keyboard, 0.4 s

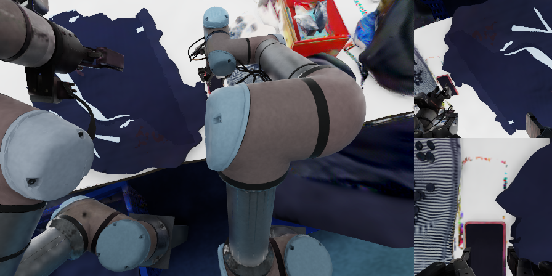R 12 759 562, 0 100 0, -98 0 -20, 51. L -250 379 333, 7 87 49, -99 2 10, 88. Camera 819, -3 93 38, 100 3 0

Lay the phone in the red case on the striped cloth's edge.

R> a7 r9 w38 z36
